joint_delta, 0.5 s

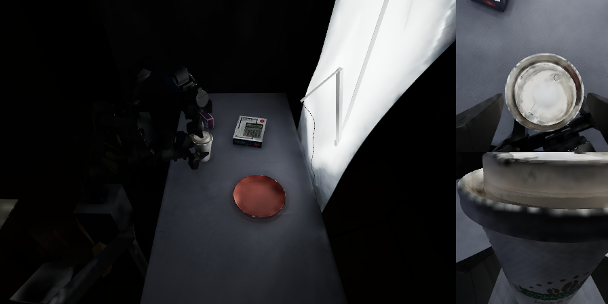R joints 30 115 31 68 0 0, 391 -26 56, 84 48 -26, 50 -87 -1, 68. L joints -39 126 126 -77 -11 -48, 389 -23 157, 29 1 -96, 17 -99 4, 74. Camera 520 -871 849, -2 72 -69, 100 2 -1

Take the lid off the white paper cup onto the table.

R500500500500500500498 L499512498504499500501
